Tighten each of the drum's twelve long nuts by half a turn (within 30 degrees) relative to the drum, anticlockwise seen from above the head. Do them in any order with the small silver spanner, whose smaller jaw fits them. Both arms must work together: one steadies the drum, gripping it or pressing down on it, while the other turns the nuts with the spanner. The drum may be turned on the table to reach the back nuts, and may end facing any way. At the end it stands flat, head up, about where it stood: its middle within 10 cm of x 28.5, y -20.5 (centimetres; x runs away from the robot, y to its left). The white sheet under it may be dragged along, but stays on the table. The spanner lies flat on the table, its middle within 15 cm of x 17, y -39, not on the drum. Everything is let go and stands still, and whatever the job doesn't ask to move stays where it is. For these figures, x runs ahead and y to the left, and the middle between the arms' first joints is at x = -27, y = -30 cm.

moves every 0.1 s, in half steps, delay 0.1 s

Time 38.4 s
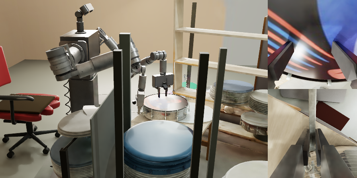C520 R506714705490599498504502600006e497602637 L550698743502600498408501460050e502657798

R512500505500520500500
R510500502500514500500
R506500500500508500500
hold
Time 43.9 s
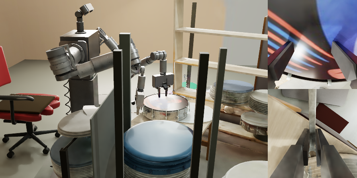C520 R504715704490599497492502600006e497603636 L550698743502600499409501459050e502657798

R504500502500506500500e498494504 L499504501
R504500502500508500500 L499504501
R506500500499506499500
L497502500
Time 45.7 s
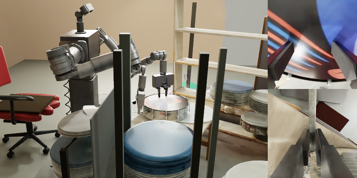C520 R506714705490599497499502600006e497603637 L550698743502600499409501459050e502657798

R508500509500530500500 L497504500
R510502508500530500500 L499504501
R512502505500528500500 L497504500
R513500502500520500500 L497504500
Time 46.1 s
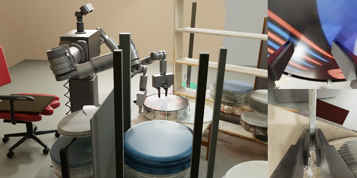C520 R508714707490599500519502598006e497604637 L550698743502600499409501459050e502657798

R511500501500512500500
R508500500 L497504500
L492516510
L496506504
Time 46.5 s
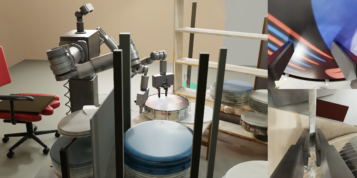C520 R509714707489599501529502596006e497604637 L550698743502600499409501460050e502657798

L497504500
L499504501
L499504501
L499504501
L497504500
R494500500 L497504500
R490500501 L499504501
R487500498499492499500 L499504501
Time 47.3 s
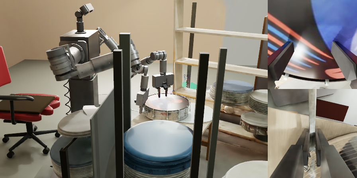C520 R509714707489599501530502595006e497604637 L550698743502600498409501460050e502657798

R483500496497484500500 L499504501
R482500489499456501500 L497502500
R484500482501430501500 L497502503
R488500484500446500500 L499504501
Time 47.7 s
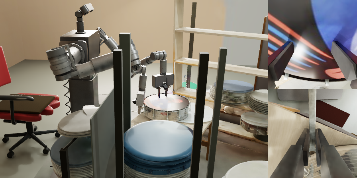C520 R506714706490599498504503600006e497604637 L550698743502600498409501460050e502657798

R492500488500466500500e498486504 L497504500
R497500497500486500500e498488504 L499504501
R506500500499504499500 L499504501
R501502504500506500500
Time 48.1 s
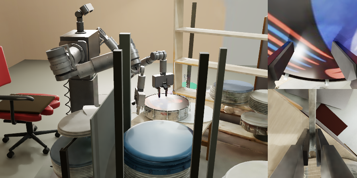C520 R504714704490599496484503599006e497603636 L550698743502600498409501460050e502657798

R500500503501506501500
hold
hold
hold
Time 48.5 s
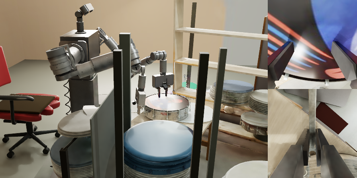C520 R505714704491599496487503599006e497603636 L550698743502600498409501460050e502657798

hold
hold
hold
L497502500
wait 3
R501500499499498499500
hold
R504500496500496500500 L499504501
R509500492500492500500 L499504501
R507500493500492500500
R504500496e498488504 L497502500
R504500499500502500500e498490507
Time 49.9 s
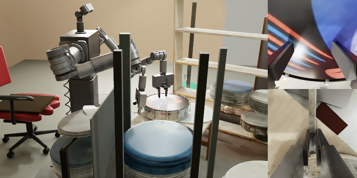C520 R506714703490599496482502598006e497603636 L550698743502600498409501460050e502657798

R507500499499504499500 L499504501
R506500503499506499500 L499504501
R503500503500506500500
L497504500
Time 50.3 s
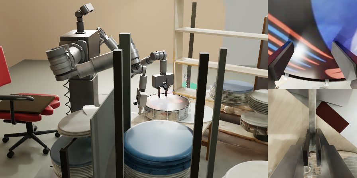C520 R507714703491599496486503599006e497602636 L550698743502600498409501460050e502657798

L497504500
L499504501
L499504501
L497502500
L497502500
L499504501
L499504501
R501500504500510500500
R502500509499520499500 L497504500
R505500512499526499500 L497502500
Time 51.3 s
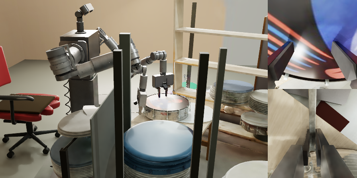C520 R508714704491600496492503600006e497603636 L550698743502600499409501460050e502657798

R505500512501530501500 L499502501
R510500508501530501500 L499504501
R512500508500528500500 L497504500
R511500503499520499500
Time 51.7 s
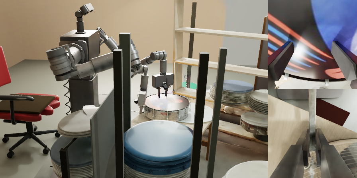C520 R509714706490599499515502599006e497604637 L550698743502600499409501460050e502657798

R510502502500512500500
R507500502
R500500500500500500500
R500500500500500500500
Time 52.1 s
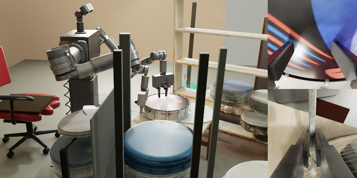C520 R510714706489599500522502598006e497604636 L550698743502600499409501459050e502657798

R496500498
R492500500
hold
hold
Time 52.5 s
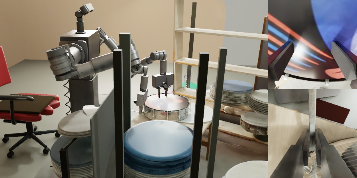C520 R508714706489599500522502598006e497604636 L550698743502600499409501459050e502657798

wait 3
L497502503
L496502501
L496504501
L494504503
L496504501
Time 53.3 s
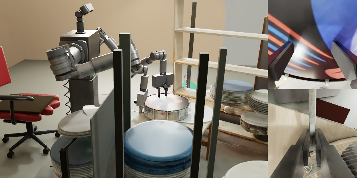C520 R509714706489599500522502597006e497604636 L549698743502600498409501460050e502657798

L499504501
L499504501
L497504503
L497502503
hold
L499504501
L499504501
L499504501
L497504500
L497504500
L499504501
R496500498 L497502503
R492500500
R487500498500494500500 L499504501
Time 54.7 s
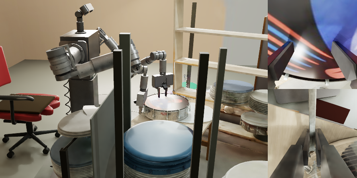C520 R508714706489599500522502597006e497604636 L549698744502600498409501460050e502657798

R485500498500490500500 L499504501
R488500492499472501500 L497504500
R493500490500456500500 L499504501
R496502493500466500500
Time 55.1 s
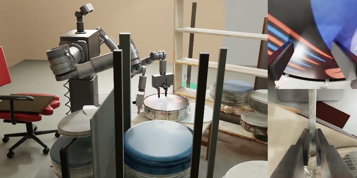C520 R505714705489599498506503600006e497603636 L549698744502600498409501460050e502657798

R496502493500478500500 L497504500
R501500499500494500500 L499502501
R504500502500504500500e498494507 L499502501
R504500502500506500500 L499504501
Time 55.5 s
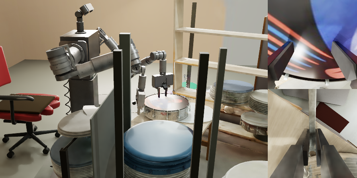C520 R505714704490599497494502600006e497603636 L549698744502600498409501460050e502657798

R504500502499506499500 L499504501
L497502500
hold
L497504503
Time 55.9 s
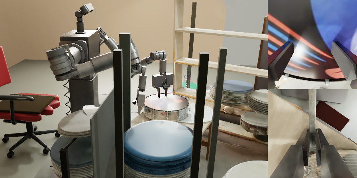C520 R506714704490600497497503600006e497603637 L549698744502600498409501460050e502657798

L499504501
L499504501
L499504501
hold
L496502501
R503500503500510500500 L496502501
R507500507500520500500 L499504501
R509500510500526500500 L499504501
R509500510501530501500
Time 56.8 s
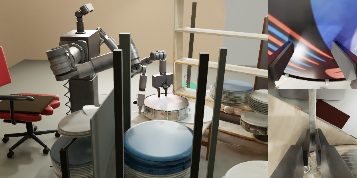C520 R507714705490600498508503600006e497603637 L549698744502600498409501460050e502657798

R510500508501530501500
R512500505500528500500 L499504501
R513500502500520500500 L499504501
R510500499500514500500 L499504501
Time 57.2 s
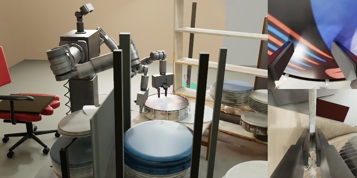C520 R509714707489599501528502596006e497604637 L549698744502600498409501460050e502657798

R507500499499506499500 L499504501
R506500500 L497504500
L497504500
L499502501
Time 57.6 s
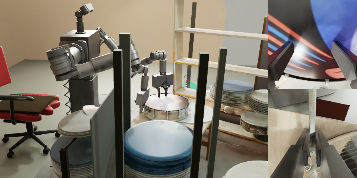C520 R509714707489599501532503595006e497604637 L549698744502600498409501459050e502657798

hold
L497504500
L497504500
L497502503
R497500500 L497502503
R493500501 L497504500
R487500501500494500500 L497504500
R482500498500488500500 L497504500
R483502491500464500500 L499504501
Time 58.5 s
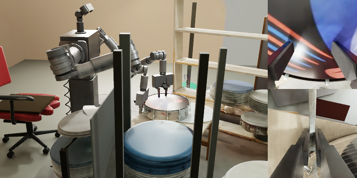C520 R508714707490599500530503595006e497604637 L549698744502600498409501459050e502657798

R489502485501440501500 L499504501
R495500488500454500500 L497504500
R495500491500472500500e500490503 L497502500
R497500497500490500500
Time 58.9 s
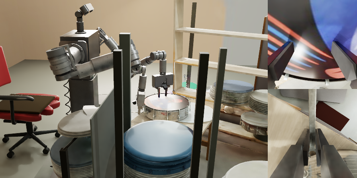C520 R506714705490599497496502600006e497604636 L549698744502600498409501459050e502657798

R506500500500504500500 L497504500
R504500502500506500500 L499504501
R504500502500506500500 L499504501
L497504500
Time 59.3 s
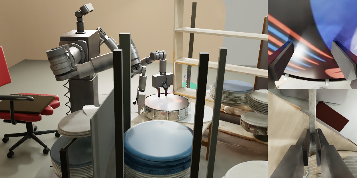C520 R506714705490599497496502600006e497603637 L549698744502600498409501459050e502657798

L497502500
hold
L499504501
L499504501
L497502500
L496502501
L497504500
L497504500
L499504501
R496500498 L499504501
R490500495 L497504500
R488500489500496500500 L497504500
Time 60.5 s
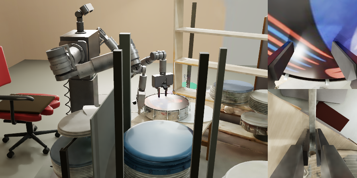C520 R506714705490599497497502600006e497603636 L549698744502600498409501459050e502657798

R488500487500494500500
R497500479500480500500e497460506
R507500472500464500500e497452508
R516496472497470497500
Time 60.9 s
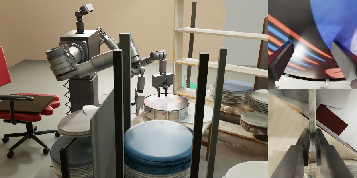C520 R504715701489599497485502599006e497599636 L549698744502600498409501459050e502657798

R508498482499480499500
R505500493500492500500
R504500502500504500500e498494504 L499502501
R504500504500506500500e498494504
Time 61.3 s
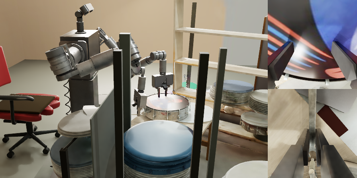C520 R505715698490599495474502596006e497597636 L549698744502600498409501459050e502657798

R504500502500506500500 L497504500
L497504500
hold
hold
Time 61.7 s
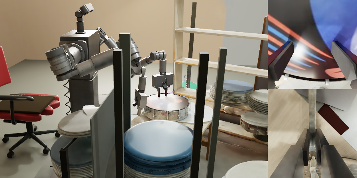C520 R506715699490599495477503597006e497596636 L549698744502600498409501459050e502657798

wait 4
L499504501
R503500500
R506500500 L497502500
R507500502 L496502501
R507500502 L497504500
R505500506501510499500 L497504500
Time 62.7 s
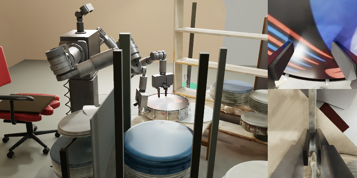C520 R507714699491599495478502597006e497596636 L549698744502600498409501459050e502657798

R504500507501520499500
R507500507500526500500
R509500510500530500500
R509500510500530500500
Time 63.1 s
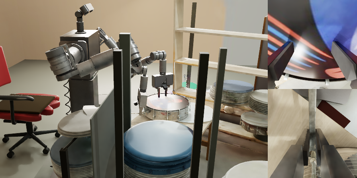C520 R508714700490600497494502600006e497597636 L549698744502600498409501459050e502657798

R512500508500528500500
R512500505500520500500
R510500502500512500500
R507500502
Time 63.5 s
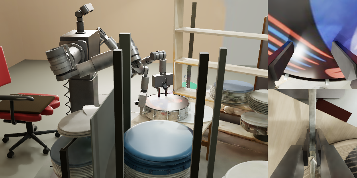C520 R510715702489599499512502599006e497599636 L549698744502600498409501459050e502657798

L499504501
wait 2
L499504501
hold
L497504500
L497504500
R500500494500480500500 L499502501
R498500491500458500500
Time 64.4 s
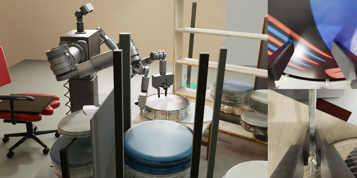C520 R510715702489599499510502599006e497599636 L549698744502600498409501459050e502657798

R501498486499428499500 L499504501
R504498478499404499500 L499504501
R510500478500400500500 L497502500
R512500481499400501500 L497502500
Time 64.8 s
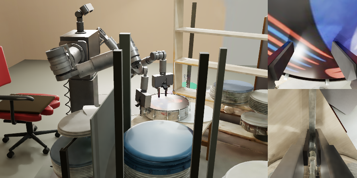C520 R510715698493599493451503587006e497600636 L549698744502600498409501459050e502657798

R511500488499426501500 L499504501
R510500493500450500500e498488504 L499504501
R505500493500480500500e498480504 L497504500
R498500491500506500500
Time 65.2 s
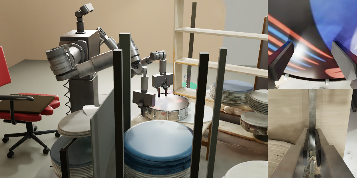C520 R513715695496599490415502553006e497599636 L549698744502600498409501459050e502657798

R490500492500524500500
R486500491500536500500
R480500499500548500500e497476506
R478498506500560500500e495476510
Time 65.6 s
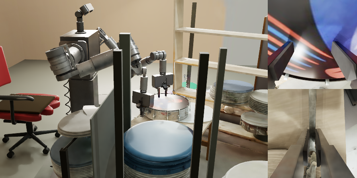C520 R510715694494599491429502570006e497597635 L549698744502600498409501459050e502657798

R485498513499564499500
R488498522500566500500
R493500522500560500500
R503500521500554500500
